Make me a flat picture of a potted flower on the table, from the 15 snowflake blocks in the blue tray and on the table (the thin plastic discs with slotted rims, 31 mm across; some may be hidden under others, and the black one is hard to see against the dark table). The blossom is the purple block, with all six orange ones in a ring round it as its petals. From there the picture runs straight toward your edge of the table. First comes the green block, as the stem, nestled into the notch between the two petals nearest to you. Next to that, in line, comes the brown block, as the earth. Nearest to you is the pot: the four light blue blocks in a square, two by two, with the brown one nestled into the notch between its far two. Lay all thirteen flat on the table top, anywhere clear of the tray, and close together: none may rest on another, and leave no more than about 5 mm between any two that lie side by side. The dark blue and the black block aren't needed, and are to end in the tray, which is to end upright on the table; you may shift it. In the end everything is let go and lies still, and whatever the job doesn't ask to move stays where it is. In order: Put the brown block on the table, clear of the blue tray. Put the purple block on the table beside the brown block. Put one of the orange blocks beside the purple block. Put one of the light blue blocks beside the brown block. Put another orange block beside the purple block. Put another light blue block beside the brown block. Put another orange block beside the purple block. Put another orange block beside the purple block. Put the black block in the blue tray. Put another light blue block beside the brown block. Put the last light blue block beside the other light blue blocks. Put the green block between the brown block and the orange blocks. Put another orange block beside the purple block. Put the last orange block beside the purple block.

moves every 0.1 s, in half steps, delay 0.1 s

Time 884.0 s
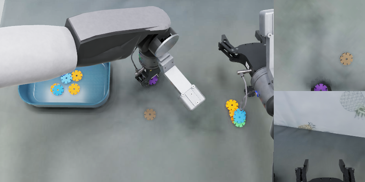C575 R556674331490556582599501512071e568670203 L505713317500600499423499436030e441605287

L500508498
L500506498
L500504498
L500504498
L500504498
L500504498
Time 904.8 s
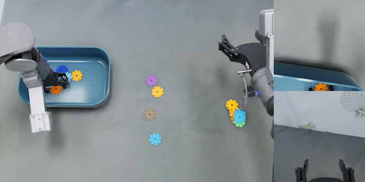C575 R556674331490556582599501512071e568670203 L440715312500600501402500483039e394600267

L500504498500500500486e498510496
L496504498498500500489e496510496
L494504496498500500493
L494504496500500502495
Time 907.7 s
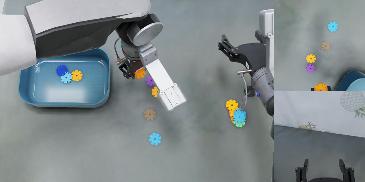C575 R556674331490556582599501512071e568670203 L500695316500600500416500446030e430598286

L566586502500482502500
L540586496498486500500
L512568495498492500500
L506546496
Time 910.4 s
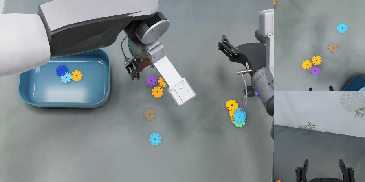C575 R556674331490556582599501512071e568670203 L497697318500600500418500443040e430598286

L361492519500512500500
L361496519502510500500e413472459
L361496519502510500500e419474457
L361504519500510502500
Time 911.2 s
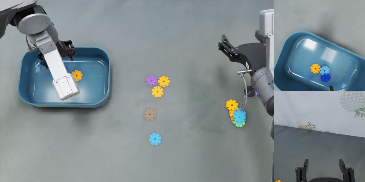C575 R556674331490556582599501512071e568670203 L446701325500600501409501458040e401593272

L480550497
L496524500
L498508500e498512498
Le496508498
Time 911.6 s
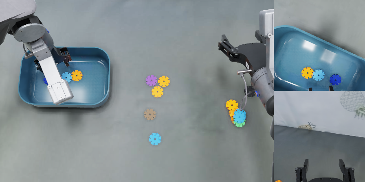C575 R556674331490556582599501512071e568670203 L442709325500600500409500458040e401597273

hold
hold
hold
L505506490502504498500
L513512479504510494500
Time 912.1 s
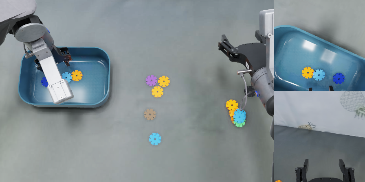C575 R556674331490556582599501512071e568670203 L443709325500600500409501459040e400598272

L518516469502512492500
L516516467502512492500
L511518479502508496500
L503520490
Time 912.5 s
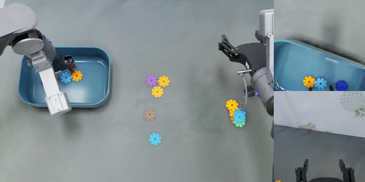C575 R556674331490556582599501512071e568670203 L445712321505600503406506466040e398599270

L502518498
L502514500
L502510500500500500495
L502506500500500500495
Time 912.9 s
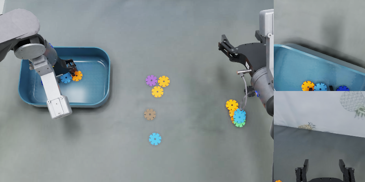C575 R556674331490556582599501512071e568670203 L446715320506600503406506466039e398600271

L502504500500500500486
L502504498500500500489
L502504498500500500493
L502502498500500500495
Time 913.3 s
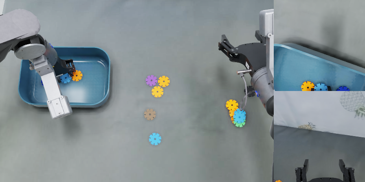C575 R556674331490556582599501512071e568670203 L446715320506600503406506466030e398600271

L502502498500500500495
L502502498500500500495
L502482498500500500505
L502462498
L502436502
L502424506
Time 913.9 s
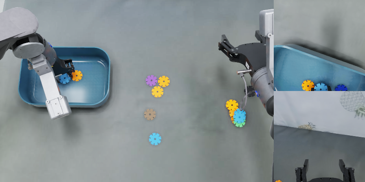C575 R556674331490556582599501512071e568670203 L445711319505600502406505466030e397598270

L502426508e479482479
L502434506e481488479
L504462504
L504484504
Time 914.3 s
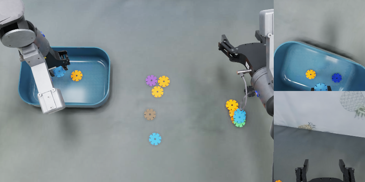C575 R556674331490556582599501512071e568670203 L445699320505600502406506466030e394595266

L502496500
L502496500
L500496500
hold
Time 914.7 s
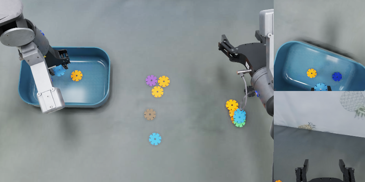C575 R556674331490556582599501512071e568670203 L446698320505600502406506466030e393594266

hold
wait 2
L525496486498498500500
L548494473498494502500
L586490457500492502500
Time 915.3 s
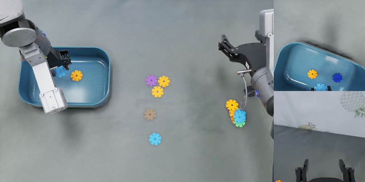C575 R556674331490556582599501512071e568670203 L448697318505600502407505464030e394594266

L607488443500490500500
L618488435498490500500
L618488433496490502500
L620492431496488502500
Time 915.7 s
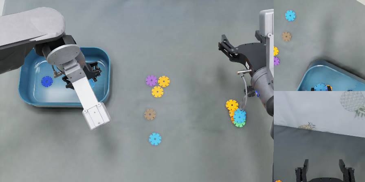C575 R556674331490556582599501512071e568670203 L468694308504600502411504454030e401594272

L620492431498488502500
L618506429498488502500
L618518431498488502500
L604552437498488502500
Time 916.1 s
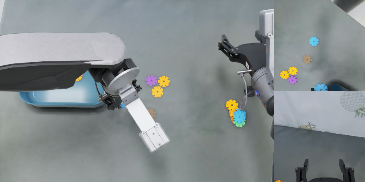C575 R556674331490556582599501512071e568670203 L491694295501600502417502444030e416596281

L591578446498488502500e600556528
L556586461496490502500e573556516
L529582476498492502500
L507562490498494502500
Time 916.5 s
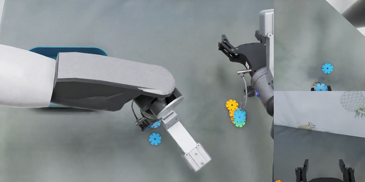C575 R556674331490556582599501512071e568670203 L507707287501600501422501438030e432606286

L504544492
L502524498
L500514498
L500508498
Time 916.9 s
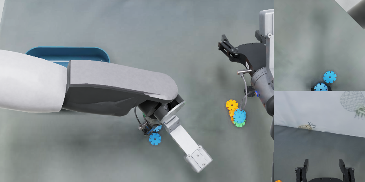C575 R556674331490556582599501512071e568670203 L507714286500600500423500436030e434611286

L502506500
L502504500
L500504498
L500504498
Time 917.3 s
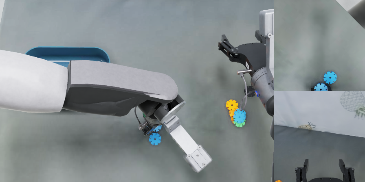C575 R556674331490556582599501512071e568670203 L507714286500600500423500436030e435611286

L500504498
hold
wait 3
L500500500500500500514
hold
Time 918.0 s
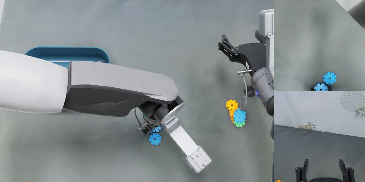C575 R556674331490556582599501512071e568670203 L507715286500600500423500436032e435611286

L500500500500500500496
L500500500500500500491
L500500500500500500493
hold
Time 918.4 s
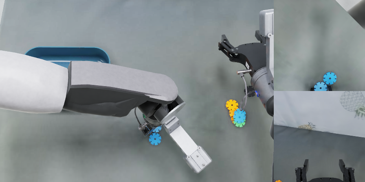C575 R556674331490556582599501512071e568670203 L507715286500600500423500436032e434611286

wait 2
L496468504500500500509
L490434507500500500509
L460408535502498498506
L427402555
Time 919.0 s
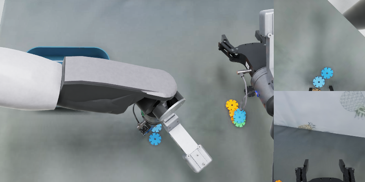C575 R556674331490556582599501512071e568670203 L505707286499600499423499437040e431607286

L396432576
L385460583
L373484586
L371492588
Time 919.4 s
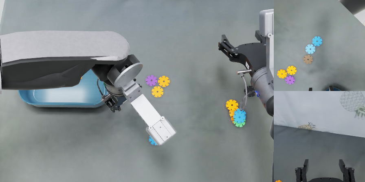C575 R556674331490556582599501512071e568670203 L486696300501600499422500437040e414596280

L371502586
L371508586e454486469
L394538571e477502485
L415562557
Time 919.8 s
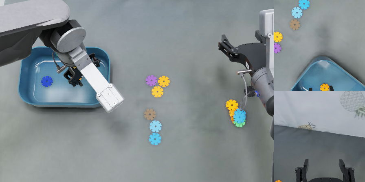C575 R556674331490556582599501512071e568670203 L462698316501600500422501437040e403594274

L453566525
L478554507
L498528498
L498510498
